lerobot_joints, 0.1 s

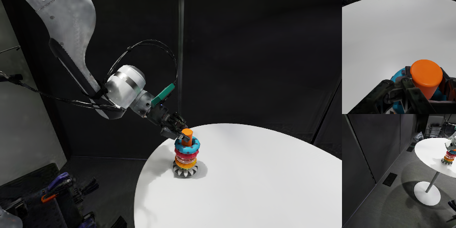R joints -7 19 5 -130 -96 130 -36, 584 -161 177, 38 -76 -52, -90 -44 -2, 40. Camera 186 -484 542, 61 63 -47, 72 -70 -1
{"j1.pos": -6.5, "j2.pos": 18.6, "j3.pos": 5.2, "j4.pos": -130.1, "j5.pos": -96.3, "j6.pos": 129.6, "j7.pos": -35.6, "grip.pos": 45}

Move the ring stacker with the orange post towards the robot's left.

{"j1.pos": -5.6, "j2.pos": 18.9, "j3.pos": 5.4, "j4.pos": -129.6, "j5.pos": -94.6, "j6.pos": 126.7, "j7.pos": -36.6, "grip.pos": 29}
